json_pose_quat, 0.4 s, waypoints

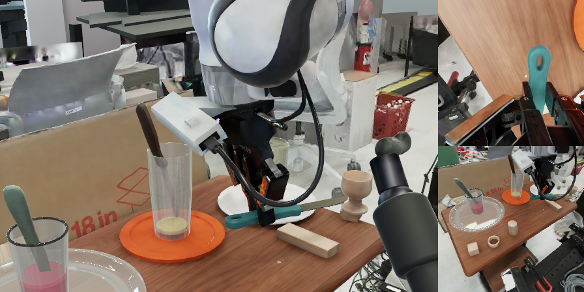R 518 -58 82, -7 -17 -98, 94 -35 0, 21. Camera 72 489 434, 65 -68 -35, -72 -69 0
{"arm": {"position": [0.518, -0.058, 0.082], "rotation": [0.052, 0.817, 0.568, -0.076], "gripper": 0.021}}

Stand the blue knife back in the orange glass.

{"arm": {"position": [0.529, -0.082, 0.193], "rotation": [-0.064, 0.808, 0.581, 0.076], "gripper": 0.000}}
